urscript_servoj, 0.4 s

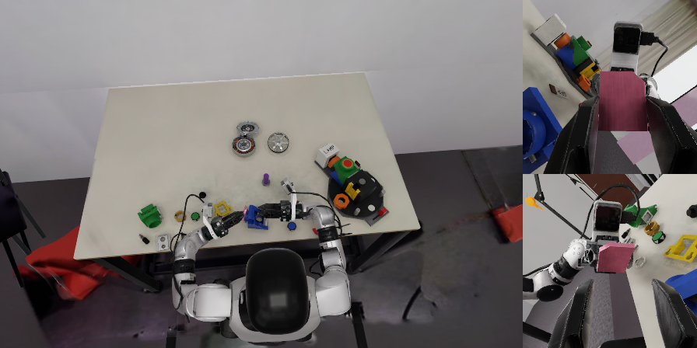R joints -36 -18 5 16 38 58 67, 292 14 123, 6 100 0, 69 -4 -72, 46. L joints -12 30 3 10 -64 46 -62, 281 79 122, 38 -90 21, -60 -7 80, 34. Camera -100 35 1049, 49 -3 -87, -5 -100 0
servoj([-0.6267, -0.3119, 0.0834, 0.2778, 0.6568, 1.0188, 1.1665]) # right
rq_move(112) # right
servoj([-0.2117, 0.5270, 0.0474, 0.1760, -1.1184, 0.8072, -1.0758]) # left
rq_move(152) # left

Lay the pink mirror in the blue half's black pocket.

servoj([-0.6090, -0.2317, 0.0308, 0.2835, 0.7098, 1.0625, 1.1035]) # right
servoj([-0.2441, 0.5040, 0.0482, 0.2158, -1.1278, 0.7888, -1.1095]) # left
rq_move(192) # left
